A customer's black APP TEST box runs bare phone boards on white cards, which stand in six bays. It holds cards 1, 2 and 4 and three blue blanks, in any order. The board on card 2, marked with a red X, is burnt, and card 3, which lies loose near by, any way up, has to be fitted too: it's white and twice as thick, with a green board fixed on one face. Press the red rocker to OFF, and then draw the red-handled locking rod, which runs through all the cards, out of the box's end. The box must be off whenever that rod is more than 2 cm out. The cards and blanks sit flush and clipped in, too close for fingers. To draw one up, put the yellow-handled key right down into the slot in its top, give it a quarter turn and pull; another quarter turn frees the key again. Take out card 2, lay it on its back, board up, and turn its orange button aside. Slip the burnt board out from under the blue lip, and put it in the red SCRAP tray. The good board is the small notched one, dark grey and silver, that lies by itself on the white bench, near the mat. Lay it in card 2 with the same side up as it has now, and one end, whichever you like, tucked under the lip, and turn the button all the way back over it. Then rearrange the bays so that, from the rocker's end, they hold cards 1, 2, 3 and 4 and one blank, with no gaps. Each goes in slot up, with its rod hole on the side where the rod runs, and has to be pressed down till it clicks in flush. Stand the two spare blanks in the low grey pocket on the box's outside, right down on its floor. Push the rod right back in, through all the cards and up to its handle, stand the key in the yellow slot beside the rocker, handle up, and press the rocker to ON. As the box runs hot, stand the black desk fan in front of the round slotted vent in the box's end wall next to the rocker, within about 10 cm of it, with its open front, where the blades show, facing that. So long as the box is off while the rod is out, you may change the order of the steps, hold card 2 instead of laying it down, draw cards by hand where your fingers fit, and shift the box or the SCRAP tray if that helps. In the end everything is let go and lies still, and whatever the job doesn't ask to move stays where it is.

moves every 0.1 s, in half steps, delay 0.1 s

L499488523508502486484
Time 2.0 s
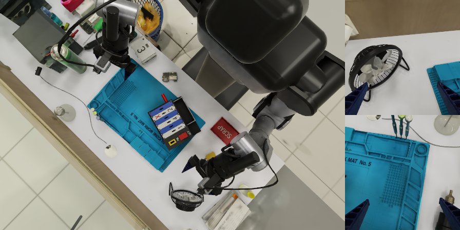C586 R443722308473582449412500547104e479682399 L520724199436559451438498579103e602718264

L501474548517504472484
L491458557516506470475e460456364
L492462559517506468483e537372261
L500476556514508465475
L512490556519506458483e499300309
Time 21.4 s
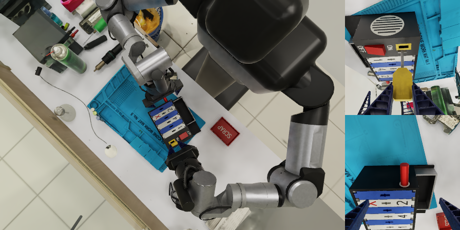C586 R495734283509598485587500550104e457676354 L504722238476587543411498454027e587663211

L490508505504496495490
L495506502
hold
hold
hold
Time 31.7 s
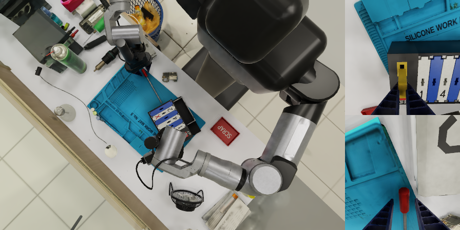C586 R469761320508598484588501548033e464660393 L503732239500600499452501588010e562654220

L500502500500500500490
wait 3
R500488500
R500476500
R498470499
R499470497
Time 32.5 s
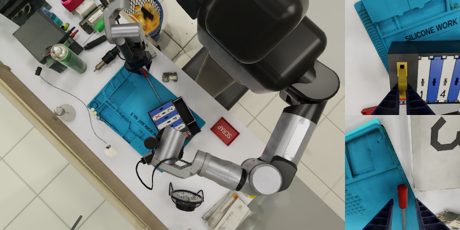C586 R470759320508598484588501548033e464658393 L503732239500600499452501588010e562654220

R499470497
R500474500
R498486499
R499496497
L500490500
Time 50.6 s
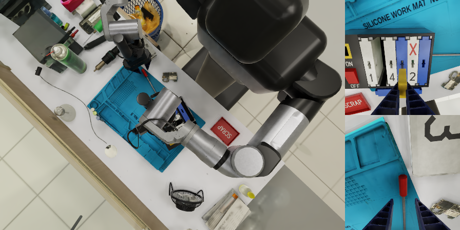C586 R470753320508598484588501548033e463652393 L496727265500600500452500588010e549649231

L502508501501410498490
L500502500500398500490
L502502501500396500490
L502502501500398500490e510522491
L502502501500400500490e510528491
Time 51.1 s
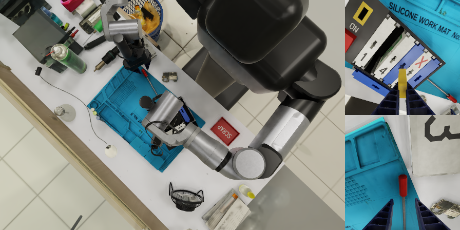C586 R470753320508598484588501548033e463652393 L496729265500600500403500523010e550650229

L501502503500398500490
L502500501500398500490
L502492501500442500490
L502484501500488500490
L500466500
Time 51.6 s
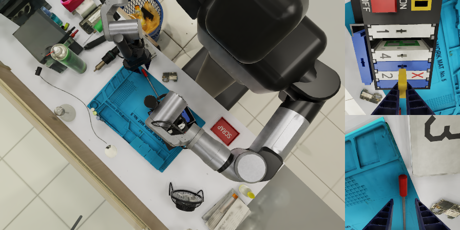C586 R470753320508598484588501548033e463652393 L497728265501600500413501451010e552653227

L500454500
L498432499
L498418499
L498408499
L496410499
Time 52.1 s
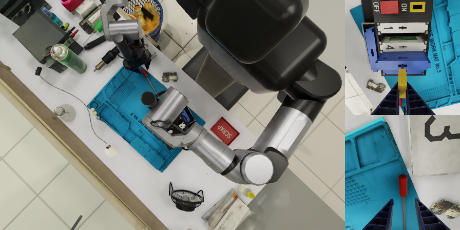C586 R470753320508598484588501548033e463652393 L497713265501600500412501452010e552646228

L496446499
L496482499
hold
hold
hold
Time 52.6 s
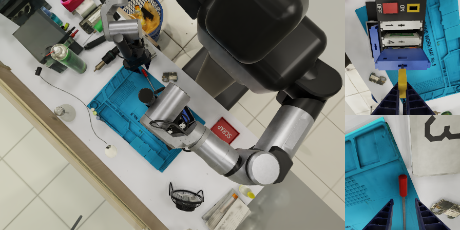C586 R470753320508598484588501548033e463652393 L496704265501600500412501452010e552641229

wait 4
L500500500500528500490
L500500500500556500490
L499500502502564501490
L499502504502564501490
L499502502500566500490e497484507
L499502502500566500490e497478507
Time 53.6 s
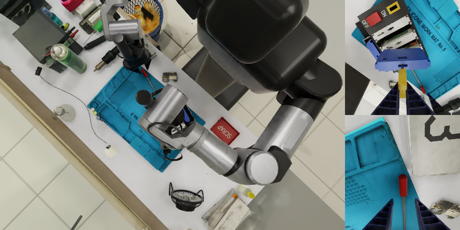C586 R470753320508598484588501548033e463652393 L497704265501600500400501502010e551641229

L499498497499564502490
L500500500500564500490
L520500510500552500490
L541502520500540500490
L553504525500538500490e521480485
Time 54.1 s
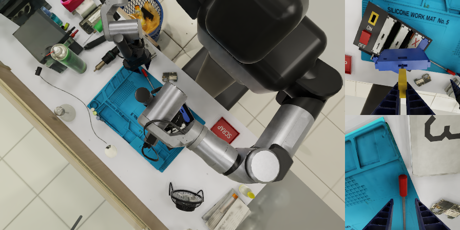C586 R470753320508598484588501548033e463652393 L498704266500600500414500550010e551639230

L554504525500538500490e522476487
L553502523498538499490
L554502525500540500490
L551502524500538500490
L543504521500532500490
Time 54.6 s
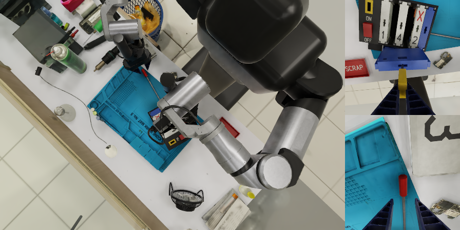C586 R470753320508598484588501548033e463652393 L513704272500600499439501579010e556635226

L534502518500524500490e512482496
L522510511502514501490e510484497
L511516504500508500490
L506520502
L503520503
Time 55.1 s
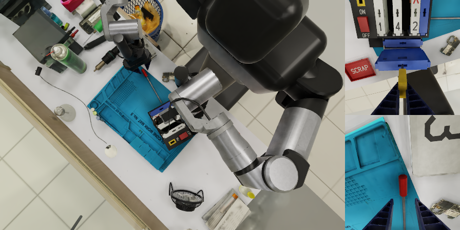C586 R470753320508598484588501548033e463652393 L519706275500600499451501587010e558634225

L501518503
L501510503
L500510504
L500512504
L501516503
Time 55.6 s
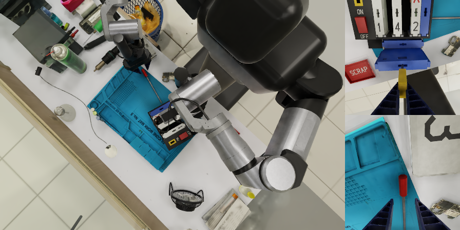C586 R470753320508598484588501548033e463652393 L519709275501600499452501588010e558635225

L501514503
L501508503
L501504503
L501502503
L501502503
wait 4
L499530502
L499560502
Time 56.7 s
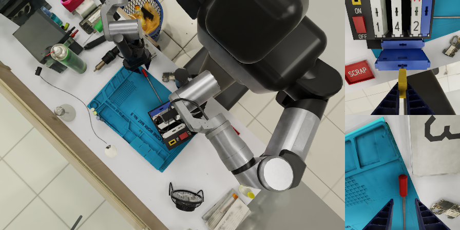C586 R470753320508598484588501548033e463652393 L519712275500600499452501588010e557637224

L504552501
L504550500
L500554500
L504546500
L502526501
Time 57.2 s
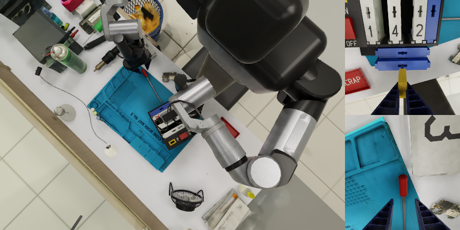C586 R470753320508598484588501548033e463652393 L519725275500600499452501588010e556644224

L500520500
L500512500500454500490e504522495
L500504500500408500490e510524491
L502500501500398500490
L501500498500398500490
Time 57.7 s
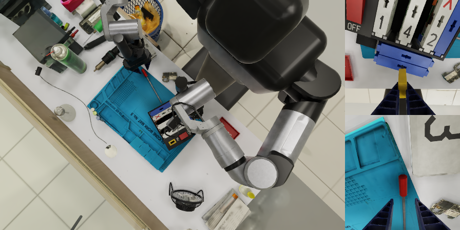C586 R470753320508598484588501548033e463652393 L519729275501600499419501559010e557649223

L501500498500398500490
L500500500500398500490
L500498500500398500490e509524493
L500498500500398500490e509530493
L503490503502442501490
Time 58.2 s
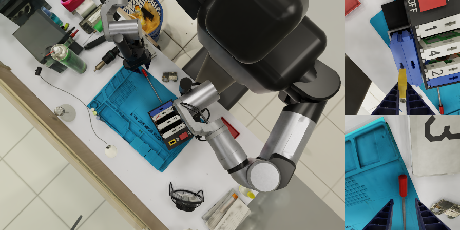C586 R470753320508598484588501548033e463652393 L519729275501600500406501465010e559650221

L501480503500490500490
L501462498
L499448497
L497466497
L497488497
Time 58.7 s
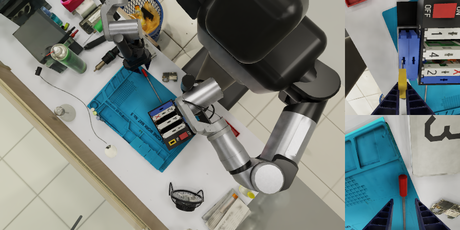C586 R470753320508598484588501548033e463652393 L519722275501600500412501452010e560649221

hold
hold
L501500498500538500490
L501500498500576500490
L500500500500588500490
L500500500500588500490
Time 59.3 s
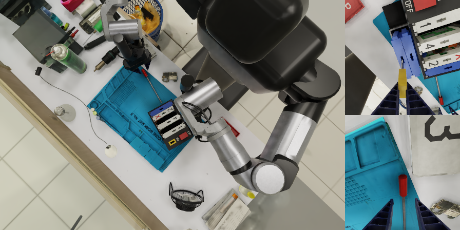C586 R470753320508598484588501548033e463652393 L519721275500600500401500487010e559648221

L500500500500588500490
L500500500501588498490
L477500498501564498490
L452500492500540500490
L439500487500534500490
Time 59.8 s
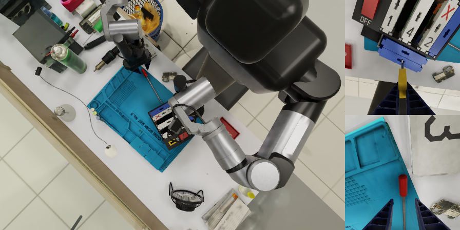C586 R470753320508598484588501548033e463652393 L516721275501600500417501556010e556649224

L439500485500534500490
L439500485500534500490
L441500486497532501490
L465500491497518501490e482484519
L471498493500516500490e485482518
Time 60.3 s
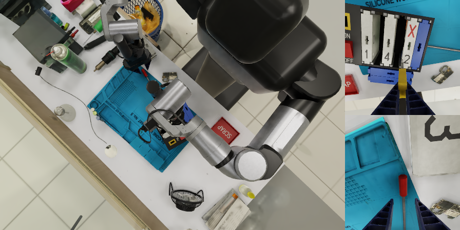C586 R470753320508598484588501548033e463652393 L502721272500600500438500579010e549649230

L465498491500520500490
L464500493500518500490
L476500495498512499490
L486506497498506499490
L491512496
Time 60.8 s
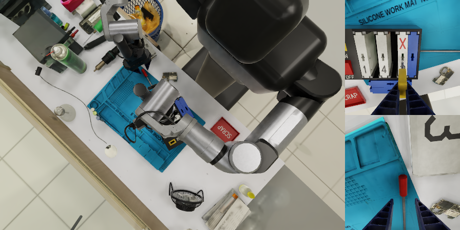C586 R470753320508598484588501548033e463652393 L495721270500600500450501587010e546648234

L494516498
L498516499
L500514500
L500512500e500496500
L500514500e500496500
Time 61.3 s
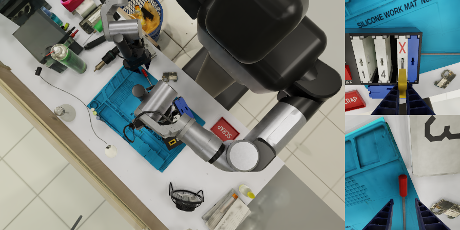C586 R470753320508598484588501548033e463652393 L494724270500600499451501587010e545649235

L501512498
L501506498
hold
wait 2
L500512500
L500524500
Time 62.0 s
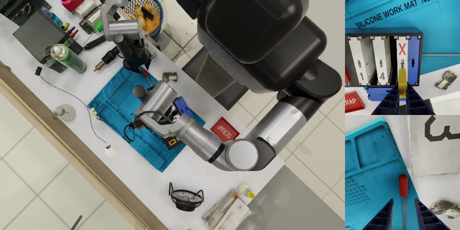C586 R470753320508598484588501548033e463652393 L494726270500600499451501587010e545649235

L502518501500546500490
L500506500500592500490
L499500502500604500490
L500498500500602500490
L500498500500602500490e497512503
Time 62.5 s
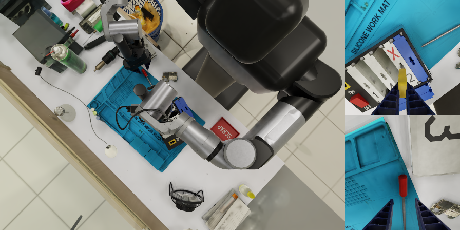C586 R470753320508598484588501548033e463652393 L494729270500600500512500599010e545651235

L499500502498604499490e499512504
L501502503500604500490
L501500503500604500490
L500492500500556500490
L500484500500512500490
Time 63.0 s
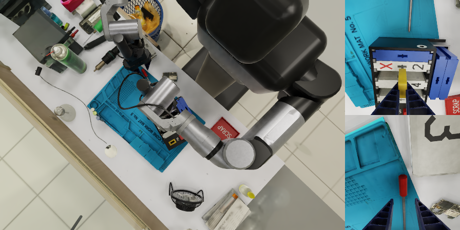C586 R470753320508598484588501548033e463652393 L494729270500600500586500551010e545651236

L500464500
L500452500
L498430499
L498416499
L496408500
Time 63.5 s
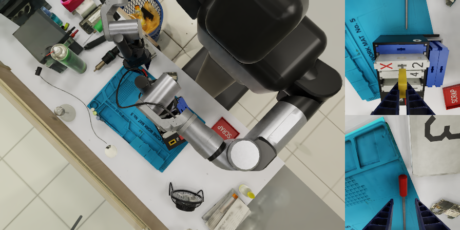C586 R470753320508598484588501548033e463652393 L494718270500600500587500548010e545646235

L496408499
L498444499e504456506
L496480499e503474503
hold
hold
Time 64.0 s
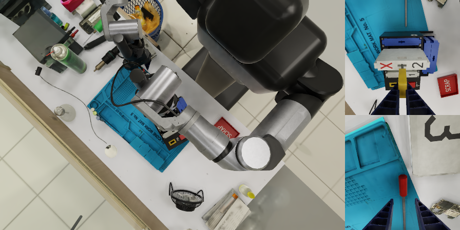C586 R470753320508598484588501548033e463652394 L494704270500600500588500548010e545637237

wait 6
R503490493491494501500 L500498500500484500490
R506482485481488504500 L500498500500466500490
R508480486479486505508 L500496500500462500490
R510480487479486505508 L500496500500462500490e502480505
R508480486479486505509 L500496500500460500490e502478505
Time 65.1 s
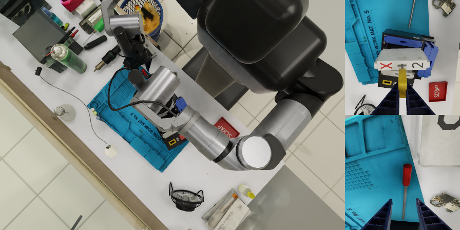C586 R471749317507596472583510555038e465646395 L494703270500600500574500567010e545636237

R508480486479486505505 L500496496498460499490
R508480486478486507507 L499498497498462499490
R510480487478486507505 L498498499500462500490
R511482489480486507506 L501498503500462500490
R509482488479488509500 L500496500500462500490
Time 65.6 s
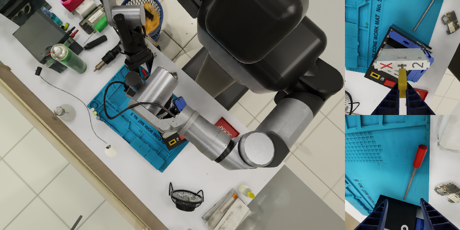C586 R472743311507588453574527561050e466637396 L494702270500600500545500589010e546633238

R510482487479488509507 L501496498500462500490
R511482487479488509505 L499496497500460500490
R510484487479488509507 L500496500500462500490
R511484487479488509500 L498496499500462500490
R512484485479490509506 L500498500500460500490
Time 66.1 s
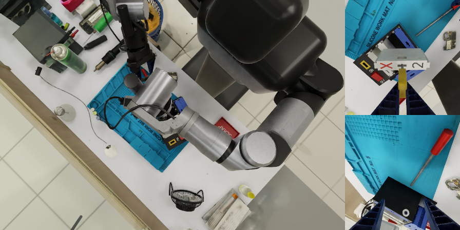C586 R474738307505577437564546562059e467633396 L494701270500600500511500599011e546631238

R513484484479490509500 L500498500498460499490
R511486483479490511507 L501498498498462499490
R509488482478490513505 L500498500500462500490
R511488483478492513507 L500498500500462500490
R511488483480492514505 L498496499500462500490
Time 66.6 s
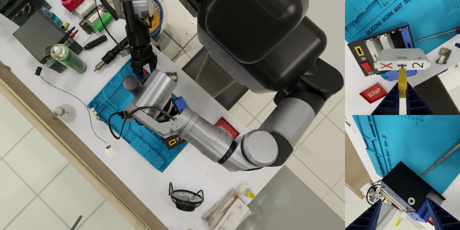C586 R477733302504563423551565556069e468636397 L494701270500600499475501597010e547630238

R511488483480494512507 L498498499500462500490
R510488480478494513500 L499498497500460500490
R510488480478494513506 L501498498500460500490
R509490482480494514500 L501498498500462500490
R509488482479494515507 L500498500500462500490
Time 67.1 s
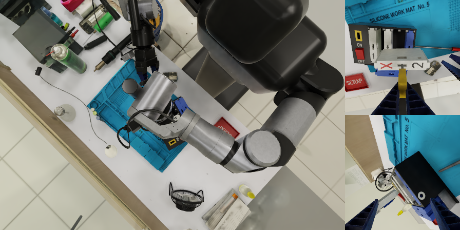C586 R480729296503547412539581545078e469645401 L493700270500600500442500581010e547629238

R511488483479496515505 L500498500500462500490
R512490481479496515507 L500498500498462499490e500508496
R510490480479496515505 L501498498498462499490e500510496
R507488481479498515507 L501500503501462498490
R507486481479498515500 L500500500500462500490
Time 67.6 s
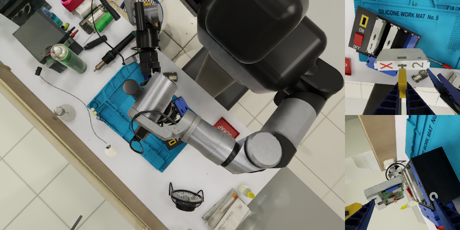C586 R483726291501529404524593529088e472656403 L493699269500600499417501555010e548629237

R506494490488500508500 L498500499500478500490
R504496489487500510500 L499500497500480500490
R506492485483500515500 L498502499500470500490
R504496491487500510500 L498502499500478500490
R502496490492500505508 L500500500500484500490
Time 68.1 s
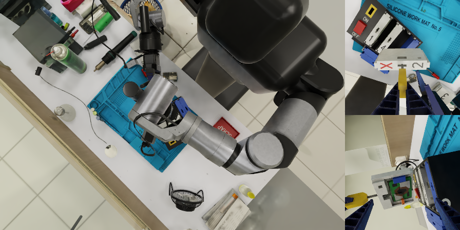C586 R485723287500516401513598515092e475665404 L492699269500600500405500532010e548628236

R501496486491500507508 L500500500500482500490
R504494484490500509505 L501500498500482500490e500510496
R502496488493500508500 L500502500500484500490e497512497
R502498490493500506500 L502502501501490498490
R501498492494500504500 L502502501501492498490
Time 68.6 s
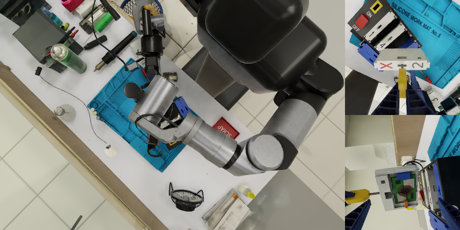C586 R486722284499508400507599508099e476671403 L492699269500600500402500518010e549629236

R501500492 L502502501500492500490
R500498489497500503500 L501502503500492500490
R500500489 L502502501500494500490
R501500492497500503500 L500502500500496500490
R500500494 L500502500498496499490
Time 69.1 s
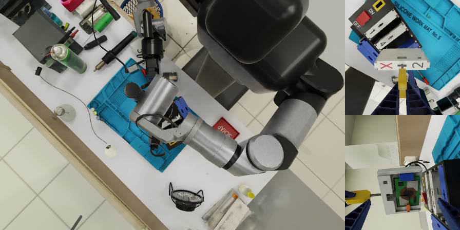C586 R486721281499505400505600505099e477674403 L492699269500600500401500511010e549629236

R500500494497500503500 L500502500499494497490
R500500494 L500502500500494500490
R500500494
R500498494499500504500 L503502499500496500490
R501498492 L502502501501494498490
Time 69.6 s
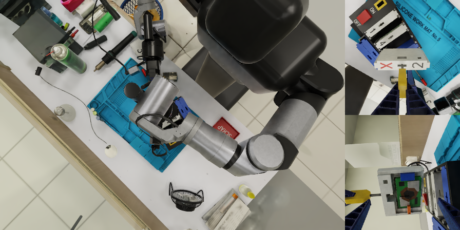C586 R486721280499503400503600502099e478676402 L492699269500600500400500507010e549629236

R501500492497500503500 L500502500500494500490
R500500494 L500502500498494499490
R500500494497502503500
R500498494 L500502500500496500490
hold
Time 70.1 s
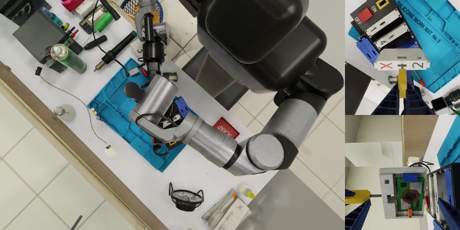C586 R487721278498500400500600500099e478678401 L492699269500600500400500503010e549629236

hold
hold
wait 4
R499502476e498516489
R500502434499498502500e499544465
R502496423e499550459
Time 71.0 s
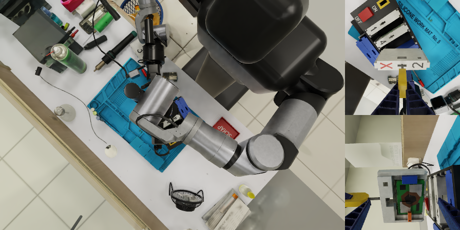C586 R486721274498500400500600500099e479681400 L492699269500600500400500502010e549629236

R500494457e499526476
R498498489
hold
hold
hold
R500500500502500501466
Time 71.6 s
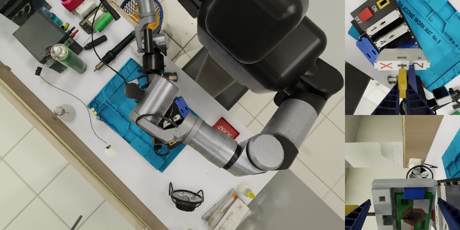C586 R486721267499499400499600499099e478686395 L492699269500600500400500502011e549629236

R500500500502500501466
R500498500500500500479
R500500500500500500487
R500498500500500500487
R500498500500500500487
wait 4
L500502500
L500506500
L500506500500546500490
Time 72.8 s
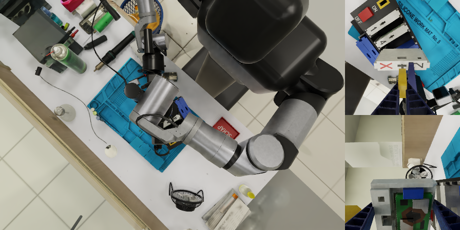C586 R486721267499500400499600500080e478686395 L492699269500600500400500502011e549629236

L500504500500590500490
L500500500500602500490
L500500500500602500490
L500500500500602500490
L500500500500602500490
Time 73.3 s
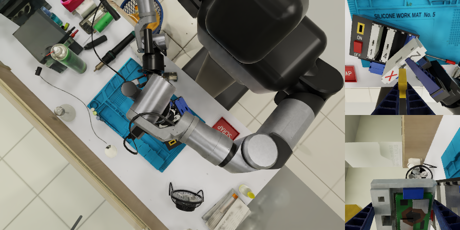C586 R486721267499500400499600500080e478686395 L492700269500600500434500575011e547632237

L500500500498602499490
L499500502498602499490
L499488502501558498490
L500478500501512498490
L498454499
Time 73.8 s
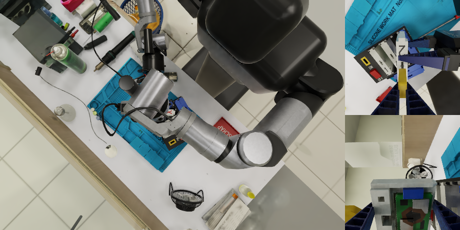C586 R486721267499500400499600500080e478686395 L492699269500600499502501600010e545633239

L500434500
L500454500e505468510
L498484499e505482504
hold
hold
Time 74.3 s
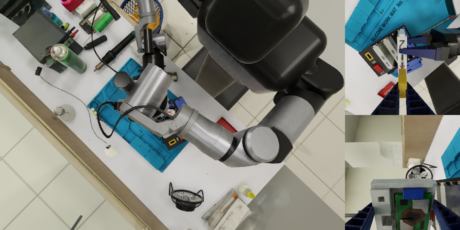C586 R486721267499500400499600500080e478686396 L492690269500600499501501600010e545628241

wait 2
R501504513508500501490
R501508524518500503490
R502504529522500504490
R503500520514500501490
R502500522514498501490
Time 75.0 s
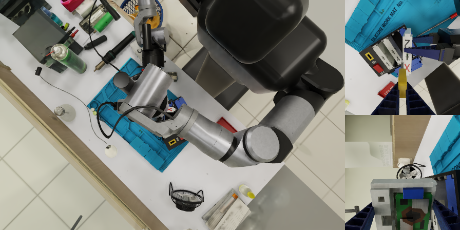C586 R487723271499512401497599512080e480681400 L492690269500600499502501600010e545628241

R501504526520498504490
R500502528522500504490
R500500522514500503490
R500500522514500503490
R499508525522498504490
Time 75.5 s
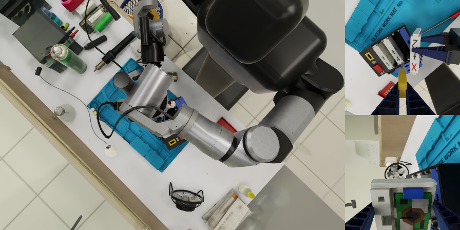C586 R487724277499528404494596528080e484677406 L492690269500600499502501600010e545627241

R498504527523500502490
R496498516513500501490
R495504513514500503490
R491512518522498504490
R491508518523498502490e492494499
